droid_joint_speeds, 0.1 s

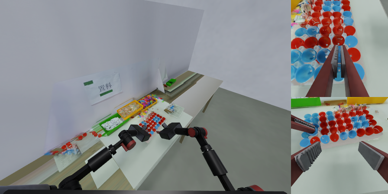R joints 122 -88 -104 -70 31 61 -31, 572 -122 87, 54 45 -71, 64 -77 -1, 70. L joints -103 -107 135 -70 8 47 -8, 572 -8 57, 52 -47 -71, -66 -75 0, 4. Torso joints 617. Base. Camera 103 0 775, 79 0 -61, 0 -100 0

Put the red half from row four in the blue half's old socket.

[0.00, 0.00, 0.00, 0.00, 0.00, 0.00, 0.00, 0.00, 0.00, -0.01, -0.02, 0.12, 0.03, -0.12, 0.00, 0.88, 0.000, 0.000, 0.000, 0.00]
